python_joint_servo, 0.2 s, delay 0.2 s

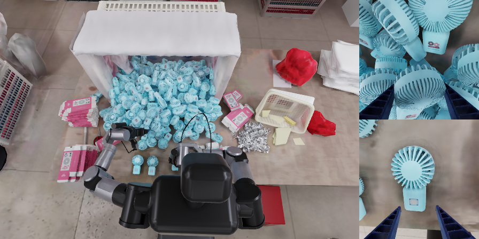R joints -58 -15 71 -98 -46 85 1, 236 67 76, 8 13 -99, -3 -99 -13, 56. L joints -23 58 -23 -82 80 49 -88, 459 308 105, 39 -35 -85, 16 94 -32, 72. Camera -8 58 1348, 41 0 -91, 2 -100 1
right.servo_j([-1.011, -0.269, 1.247, -1.704, -0.810, 1.480, 0.022])
right.gripper.move(0.056)
left.servo_j([-0.399, 1.016, -0.402, -1.423, 1.405, 0.851, -1.541])
left.gripper.move(0.072)

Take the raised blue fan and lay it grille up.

right.servo_j([-1.074, -0.358, 1.140, -1.879, -0.918, 1.613, 0.055])
left.servo_j([-0.270, 1.137, -0.341, -1.631, 1.413, 0.842, -1.646])
left.gripper.move(0.032)
